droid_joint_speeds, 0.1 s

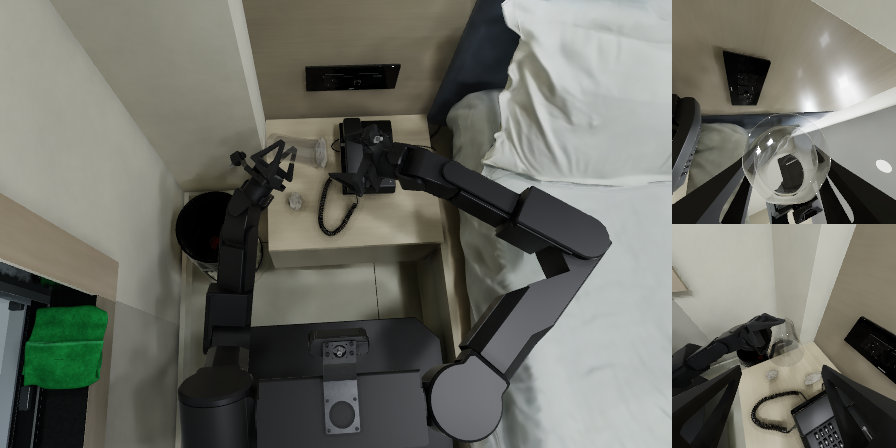R joints -90 45 88 -102 -91 8 24, 486 -39 651, 38 84 -38, 91 -41 0, 92. L joints 24 -5 -8 94 121 12 -28, 545 80 581, 68 -61 40, -18 39 90, 59. Camera 50 38 1548, 31 -6 -95, -6 -100 4

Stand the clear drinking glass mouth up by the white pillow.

[0.02, -0.07, 0.01, 0.03, 0.03, -0.05, -0.03, 0.08, -0.02, 0.31, 0.34, 0.06, -0.14, 0.37, -0.20, 0.54]
